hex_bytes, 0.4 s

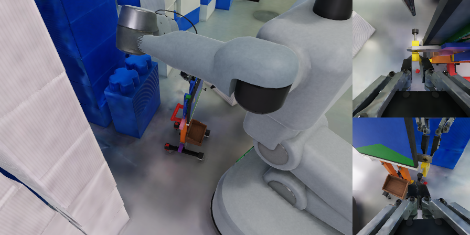R 172 688 805, -78 60 -18, -15 11 98, 2. L 93 701 826, 44 89 -15, -32 0 -95, 13. Camera 1000, 0 75 67, 100 0 0

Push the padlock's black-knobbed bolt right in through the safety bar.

800800800800800800FC8842802792800800800FFF
